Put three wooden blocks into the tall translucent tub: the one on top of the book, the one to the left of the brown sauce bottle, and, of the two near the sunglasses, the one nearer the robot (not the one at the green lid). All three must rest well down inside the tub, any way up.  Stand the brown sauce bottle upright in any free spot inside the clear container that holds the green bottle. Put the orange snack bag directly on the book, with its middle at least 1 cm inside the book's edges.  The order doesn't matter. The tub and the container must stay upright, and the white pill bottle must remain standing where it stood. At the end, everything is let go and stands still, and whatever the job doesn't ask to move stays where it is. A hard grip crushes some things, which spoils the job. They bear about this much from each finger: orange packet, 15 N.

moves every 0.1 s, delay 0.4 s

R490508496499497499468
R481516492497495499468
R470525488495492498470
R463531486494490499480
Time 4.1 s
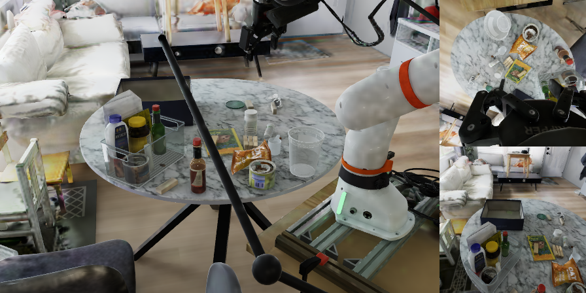C530 R532593531497595530422516439088e632543445

R459534485494489499489
R468526488495491499500
R468525487495491499500
R466525486494491499500
R461527484493490500500
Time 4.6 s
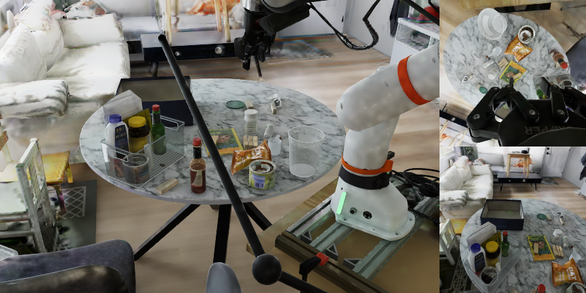C530 R525599529497596526427516434057e630540449

R468521487494491500500
R466522487494491499500
R463522487494490499500
R459525484493489499500
R465520487494491500500
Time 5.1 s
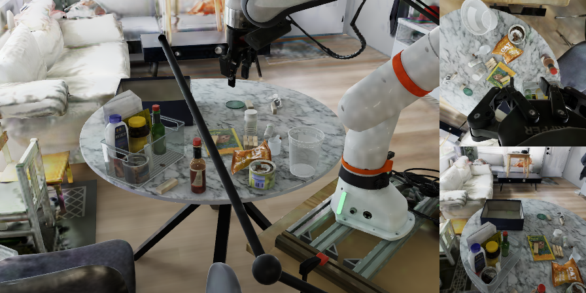C530 R514610524497598520434514426056e623533456

R464522487494491499500
R463523486493491499500
R459526484493490499500
R465521487494492500500
R466523487493491500500
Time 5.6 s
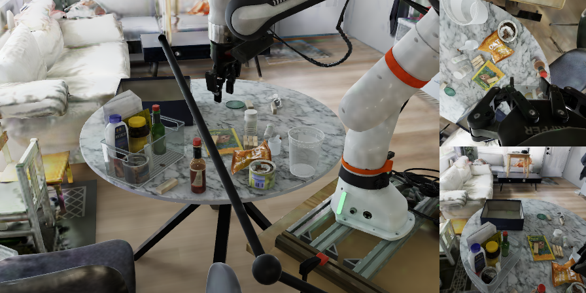C530 R504619520498599515442511419056e614528464

R469523488493491500500
R471522489494491500500
R473521489494492500500
R475517490495494500500
R481510493496495500500
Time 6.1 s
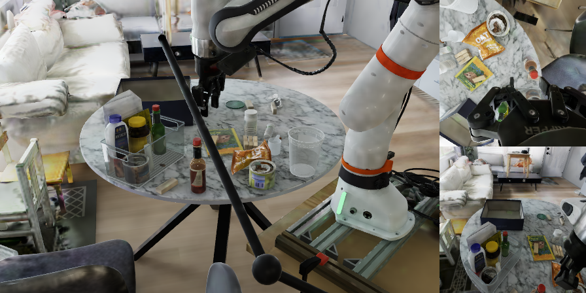C530 R494629516499600509451507413056e603524472

R484508495497496501500
R487507496497496501500
R489507496498496501500
R490507496498496501500
R490507496498496501500
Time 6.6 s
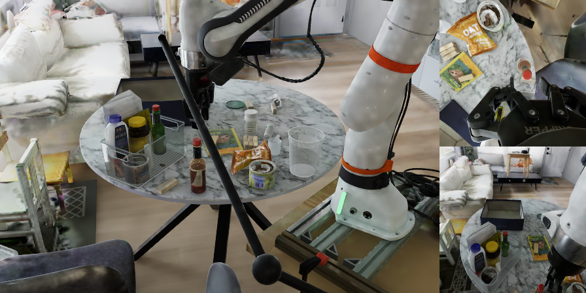C530 R488636514500600504457503410056e594524479

R490507497498497501500
R490506497498497501500
R491504498498497501500
R492501498498498502500
R492499498
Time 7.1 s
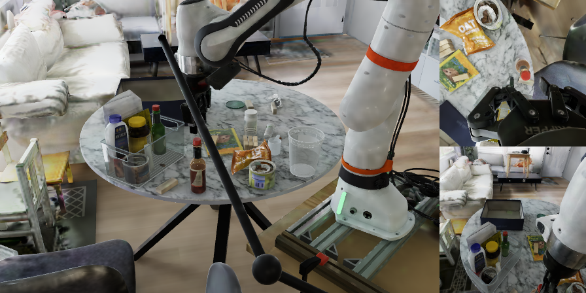C530 R487640513501600502460502408056e591524481

R493498498
R493497498
R494497498
R495498498
R496499499
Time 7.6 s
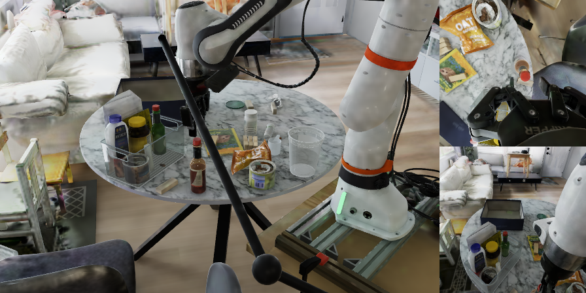C530 R486642513501600501461501408056e589524482

R498500499
hold
hold
hold
hold
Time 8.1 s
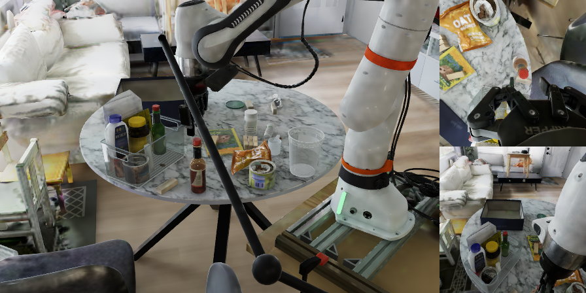C530 R485641512499600500462500407056e589524483

hold
R502511500
R504522500
R504522500
R506526500
R506525500
R506524501
R506520502
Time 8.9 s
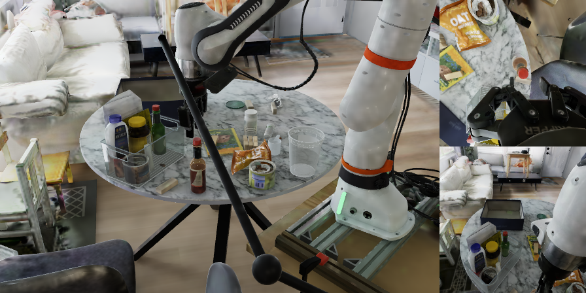C530 R484643512499600499462499407056e588524483

R506517502503500499500
R506514503503500499500
R506513504504500499500
R506513505504500499500
R506513505504500499500
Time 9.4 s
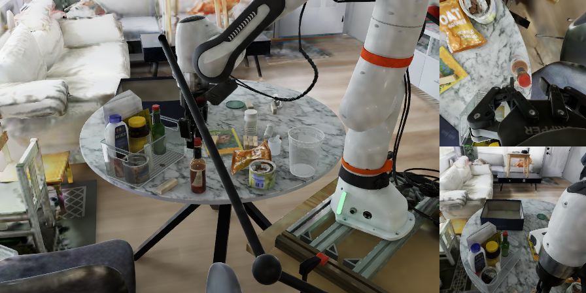C530 R484651511499600497462497407056e584524486

R506513505503501499500
R506510504503501499500
R506507505504501499500
R507504505504501499500
R507502505504501499500
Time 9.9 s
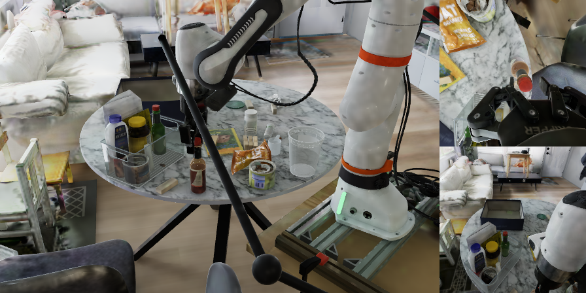C530 R484655511499600497463497407056e581525488

R507502505504501499460
R507502505504501499460
R506501504503501499460
R505500503502501500469
R503499503501501500478
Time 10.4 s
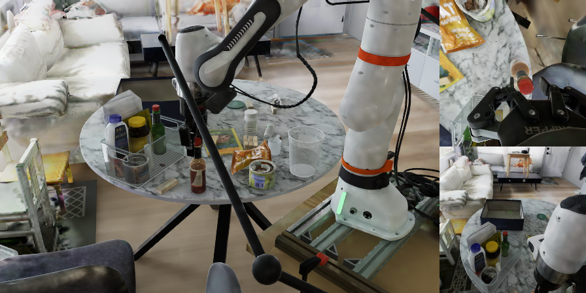C530 R484657511499600497463497407055e580525489

R502498502501500500485
R502498502501500500486
R502498502500500500486
R501499501
hold
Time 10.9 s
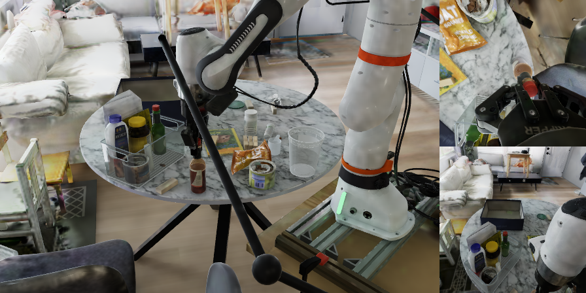C530 R485658512500600500462500407027e580525489

hold
hold
hold
hold
hold
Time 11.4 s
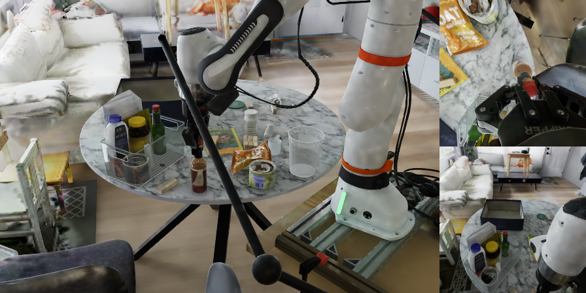C530 R486658512500600500462500407027e581525488

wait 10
R499486499
R500472499
R500450500
R501432500
R497422506
R493419512
R483430525
R474443537
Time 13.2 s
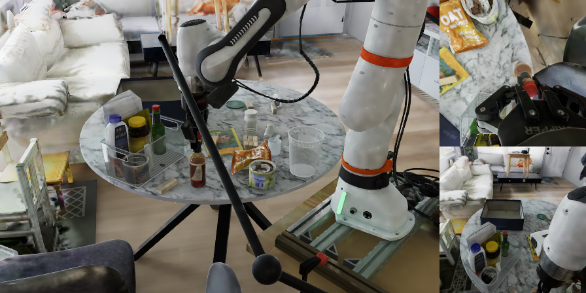C530 R485650512499600499462499407027e584524486

R469465544
R467484549499500497490
R466497551500500496490
R473505541500500495490
R472507540500500496490
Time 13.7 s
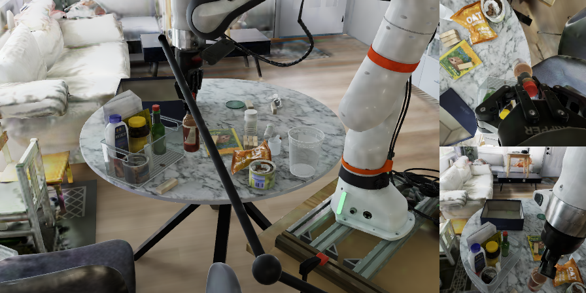C530 R481622518497600501463500407027e592524481

R471506541500500496490
R469504546501500496490
R475504540501500496490
R474506541501500496490
R475507539500500496490
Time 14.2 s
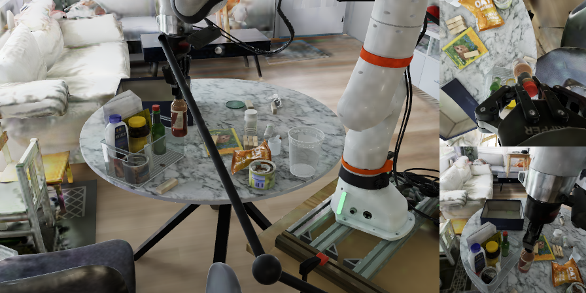C530 R471619531497600499463498407027e583525489

R476507538501500496490
R478507536501500496490
R481507533501500496490
R484507528501501496490
R487507525501501497490
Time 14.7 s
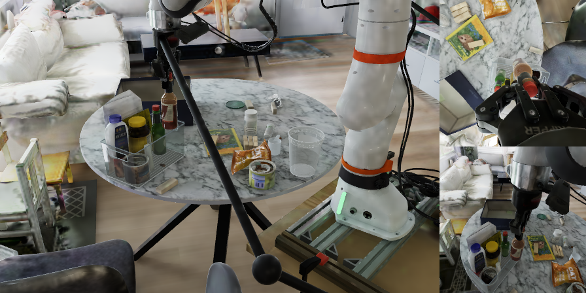C530 R463618543497600499463498407027e574527498

R489508522501501497490
R491508521501500496490
R493508520502500496490
R493508520502500496490
R493509520502500496490
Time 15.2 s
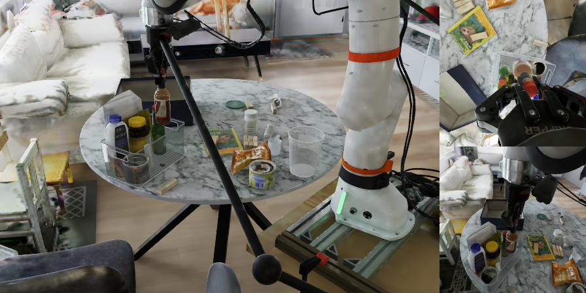C530 R457618550497600499463498407027e568531504

R495509517501501496490
R497509515501501497490
R499509513502501497490
R500509512502500497490
R500509511502500497490
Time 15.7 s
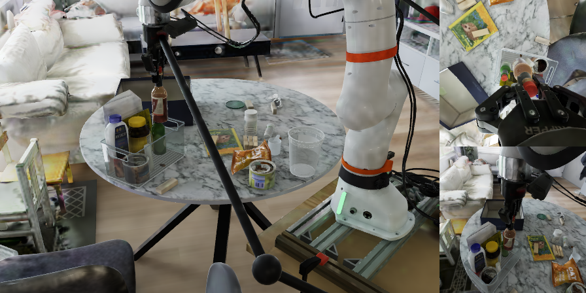C530 R455617553497600499463498407027e566532506

R500509511502500497490
R499509510501501497490
R499506507
R499503504
R499500501
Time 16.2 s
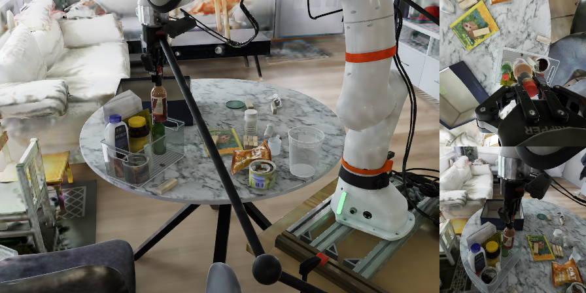C530 R454618554498600499463498407027e565533507

R500498498
R500498497
R501499497
R501500497
R501500497
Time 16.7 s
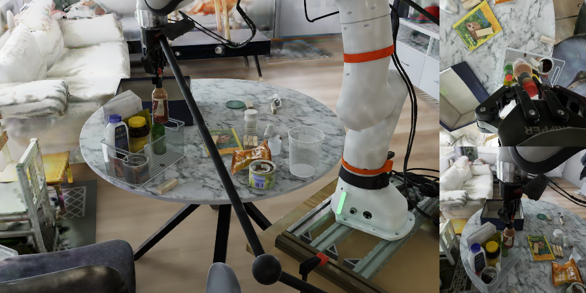C530 R454620557500600500463500407027e563535509

R501500497
R501500498
R501500498
R502500499
R502500499
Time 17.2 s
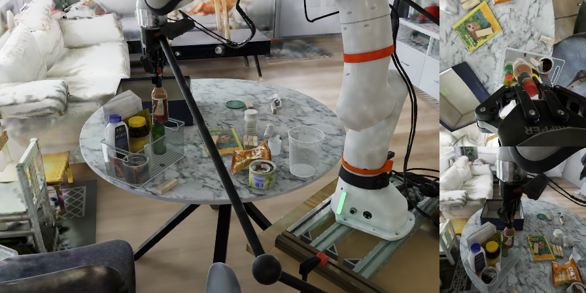C530 R454620557500600500462500407027e563535509

R502500500
R502500500
R502500500
R502500500
R502500500
R502512500
R502524500
R501538501
R498547503
R496542504
R494544505
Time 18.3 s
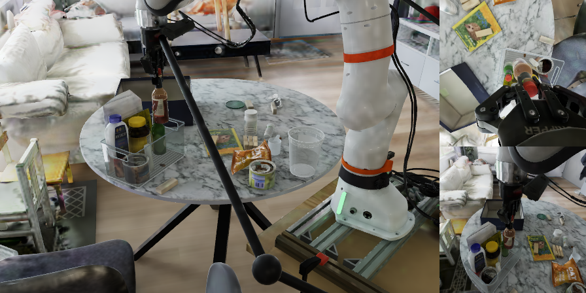C530 R454621556501600500462500407027e563535509

R493545506
R493539507
R493538506
R493535506
R493532506
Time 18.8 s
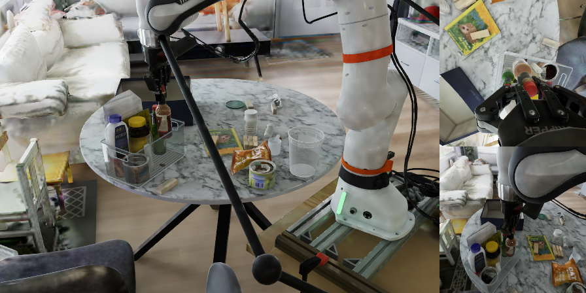C530 R456635555502600500463500407027e561536510

R493529506
R493522506
R493518506
R493516506
R493515505
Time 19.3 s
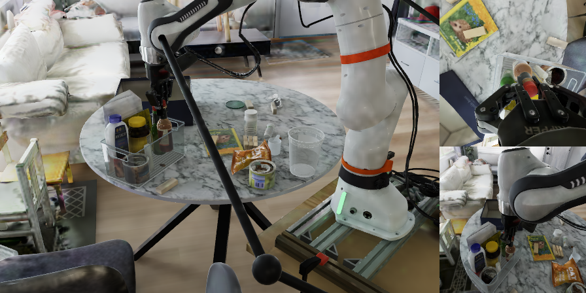C530 R456647555502600499463500407027e559538513

R493515505
R493513505
R493513505
R493514505
R493513505
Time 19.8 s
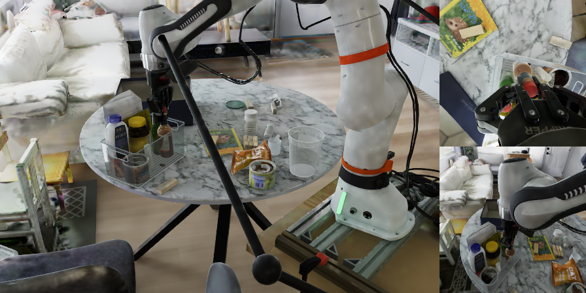C530 R456652555502600499463500407027e557539514

R493511505
R493509505
R493507505
R493506505
R494505504
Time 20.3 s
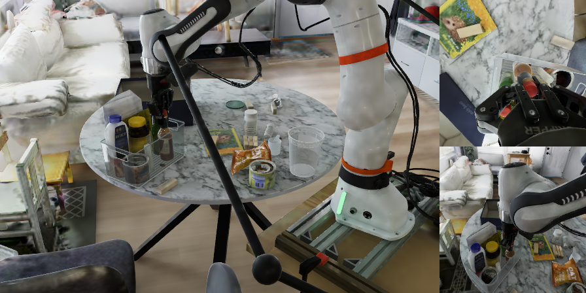C530 R456655555502600499463500407027e557540515

R496504503
R497502501
R497500501
R498499501500500500520
R498499501500500500520
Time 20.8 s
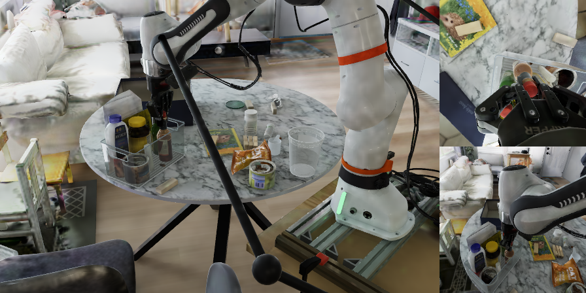C530 R455657556500600500462500407027e556541515

R498499501500500500520
R500500500500500500511
R501502499
R502503499
R502503499
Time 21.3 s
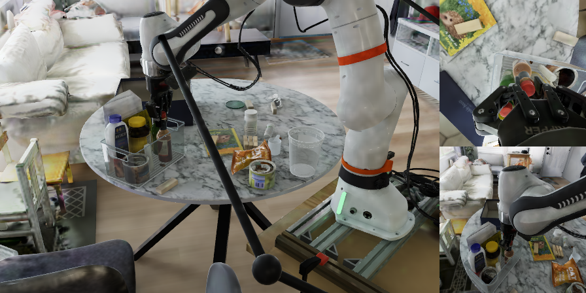C530 R454656557500600500462500407040e556541515

R502503499
R502502499
hold
hold
hold
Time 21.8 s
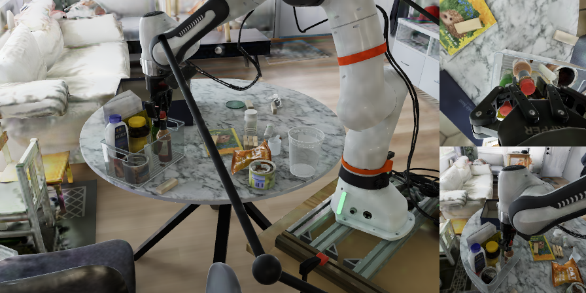C530 R454657557499600500462500407047e556541515

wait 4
R501487500500498500500
R501474500
R503456494500492501500
R506440487500486501500
R510449471499480502500
R515465458499477503500
R516483462497482502500
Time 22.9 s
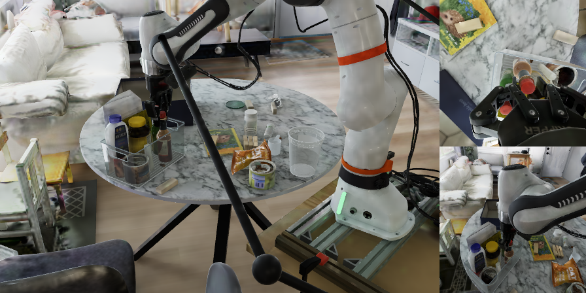C530 R454655557499600501463500407047e556540514

R521497460497481503500
R520503459497479504500
R517503467498483504500
R518504464498481505500
R518504461499479506500
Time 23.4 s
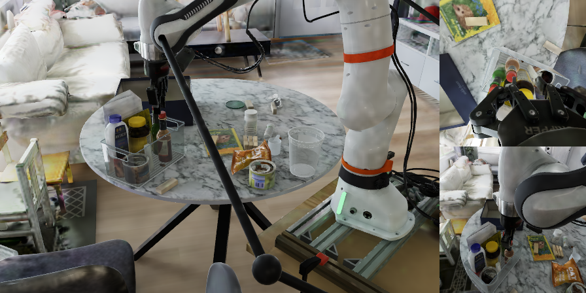C530 R455641548497600503483502401047e563534507

R515502469498483505500
R516507469499482505500
R515512469499479505500
R514522470499476506500
R514529471499474506500
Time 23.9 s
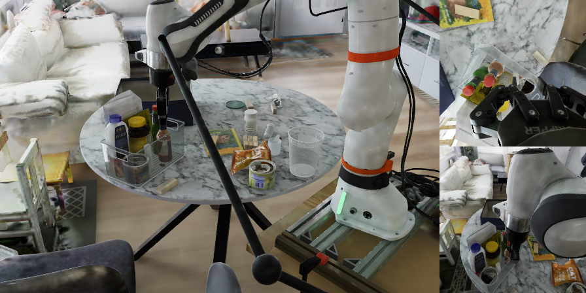C530 R460644535494600501507501400047e568531502

R511536477499474506500
R509540482499475506500
R505532488499481505500
R501532492498483505500
R497530496498485505500
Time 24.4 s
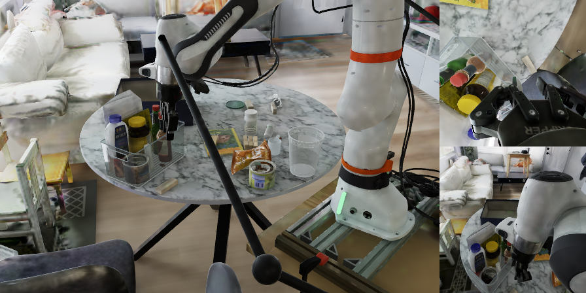C530 R464653524490599499533503406047e570529499

R496528498498487505500
R495525499498489504500
R495521499499490503500
R495516500499491503500
R495513501500492503500
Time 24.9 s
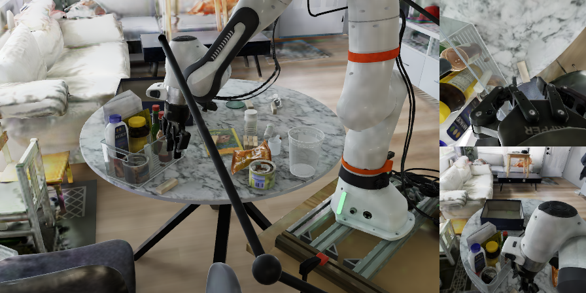C530 R467666520486599497554505416047e567531501

R496510502500493503500
R496509503500494503500
R496509503500494503500
R497509503500495503500
R497507503500495502500
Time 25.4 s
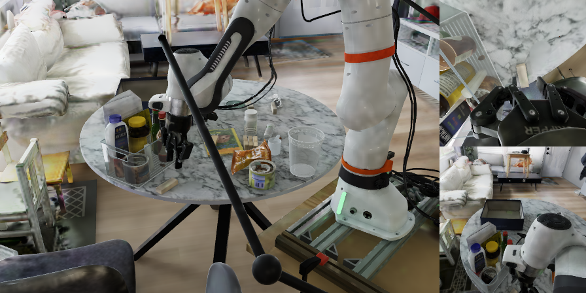C530 R466673519485599495562505422047e563534506

R497504503499496502500
R497501503500497502500
R496499504
R495499503
R496499503
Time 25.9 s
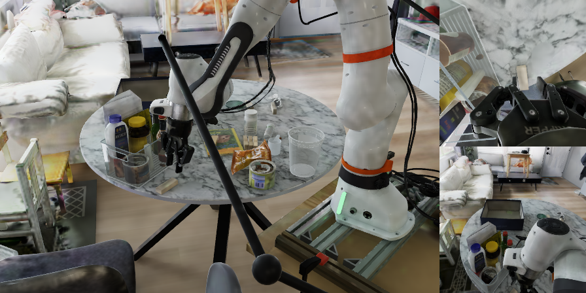C530 R467677519484599494565506424047e561535507

R497499502
R498500501
hold
hold
hold
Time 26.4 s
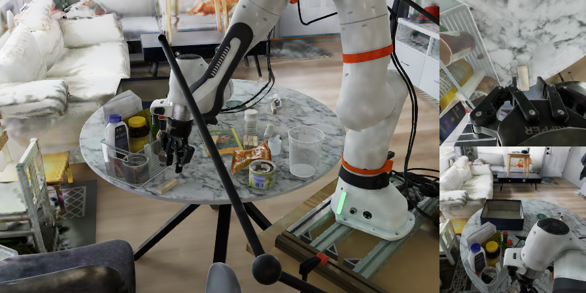C530 R466677520483598494566507425047e561535508

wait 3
R499508500
R498517499
R497524499499501500500
R497526500
R496525500
R495517501
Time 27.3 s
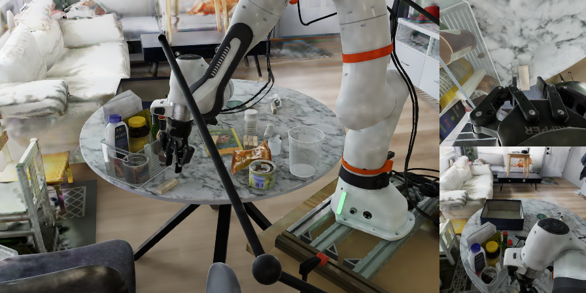C530 R466678520482598494567507426047e560536509

R494513500
R494511500
R495510500501503499500
R496508501501503499500
R496509501
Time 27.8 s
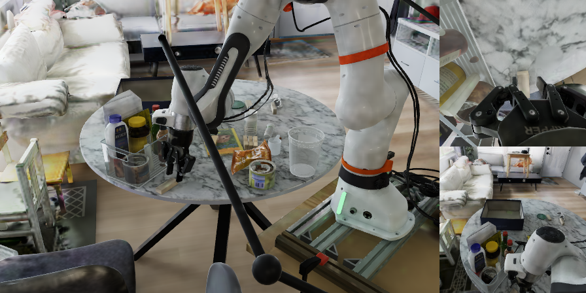C530 R466686520482598492568506427047e556540513

R495509501
R496510501
R496508501
R496505501
R496503502
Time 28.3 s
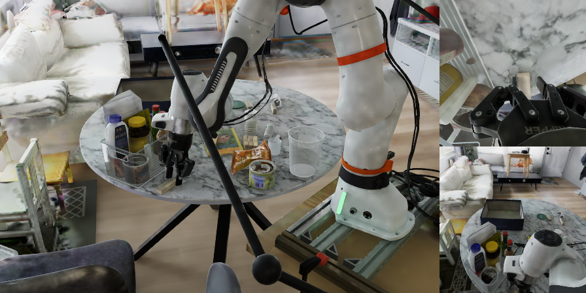C530 R465689519482598492567506426047e554542514

R496501502
R497501502
R498501502
R498501501
hold
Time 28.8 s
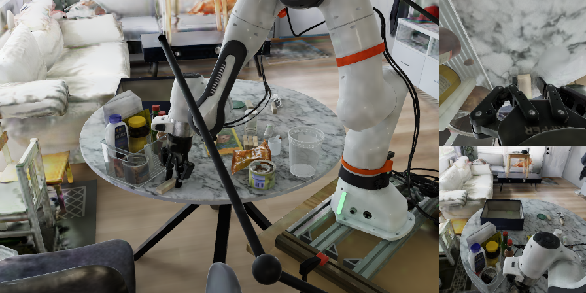C530 R465690519482598492567506426047e553543515

R499501500500500500467
R500501500500500500467
R501501501500500500470
R501501501500500500479
R502501500500500499486
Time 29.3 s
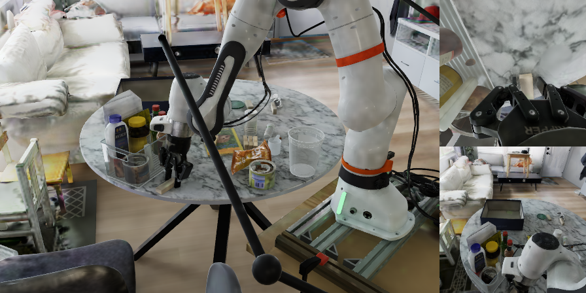C530 R464691519482598493566507425046e552543514

R502501500500500499487
R502501500500500499487
R502501500
R502501500
R502501500
R502501500
R502501500
R502501500
R502501500
R502501500
R502501500
R502501500
R502501500
R502501500
R502488500
R503474501500501498490
R521460504501504494490
R539448506502508491490
R551448506503509491490
R558454504503510491490
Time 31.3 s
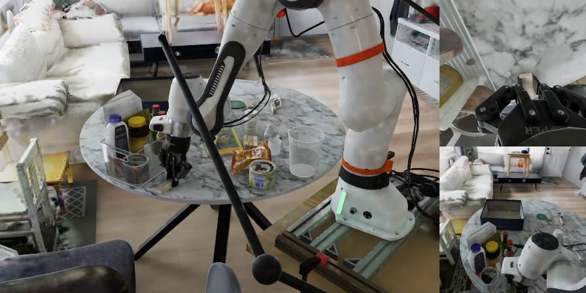C530 R464690520482598493566507425027e553542513

R562463502503509491490
R551473499501507493490
R549476499501507494490
R550476500501508493490
R553475502502509493490
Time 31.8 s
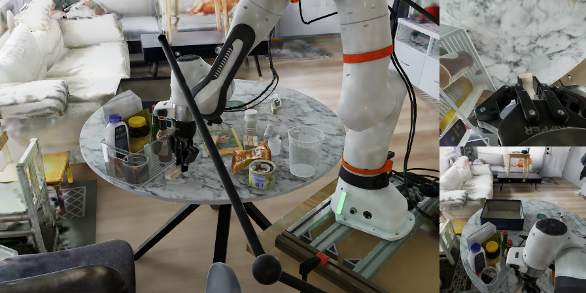C530 R474678524492600498560503420027e562534506

R544477501502507494490
R546476501502507494490
R548476501502508494490
R553475503502509493490
R545478502501507495490
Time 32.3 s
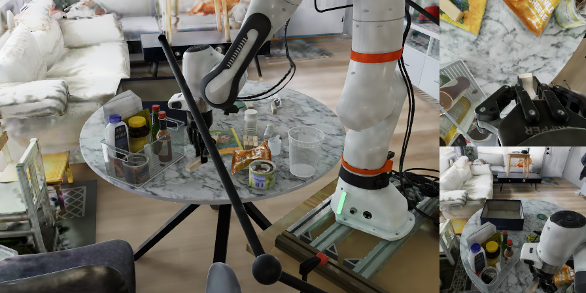C530 R489672525502600500554499416027e572528499

R546477502502507495490
R548477502502508494490
R552476503502509493490
R543479502501507495490
R544479502502507495490
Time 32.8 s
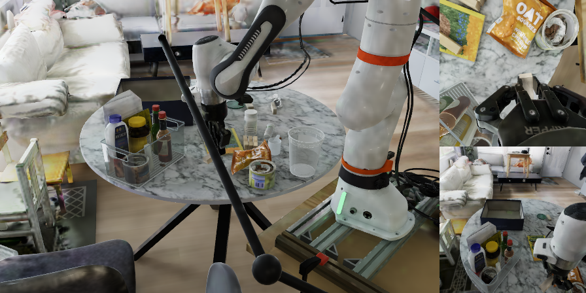C530 R503666528511599503547497412027e581525491

R546478501502508495490
R551477502502509494490
R542480501502507495490
R543480502502507495490
R546480503503507494490
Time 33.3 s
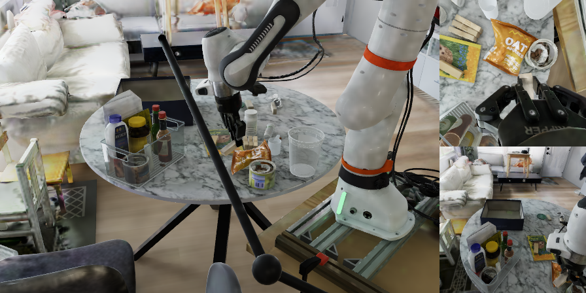C530 R517660530520598504539496408027e590524484

R551479504503508493490
R543482504503506495490
R544481505503506495490
R547480506504506494490
R552479507504507493490
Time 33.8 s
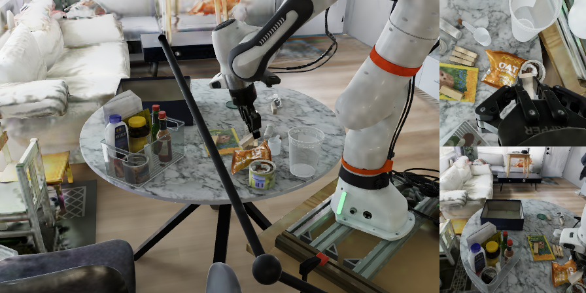C530 R531654531529596503530494405027e598524477

R543483505504506494490
R544483504504506494490
R546482504504507493490
R551481505504508492490
R542484504503506494490
